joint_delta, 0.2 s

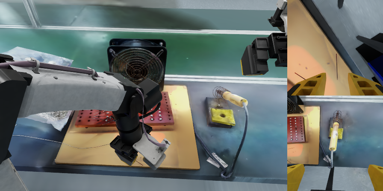R joints -12 77 98 -83 -6 -12, 277 -272 314, 47 1 -88, 3 -100 0, 93. L joints -41 98 61 -51 8 83, 210 22 52, -6 -12 -99, -83 55 -2, 31. Camera -72 -14 573, 71 4 -71, 5 -100 0

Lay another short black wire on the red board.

R500500500500500500501 L496531479541498490499
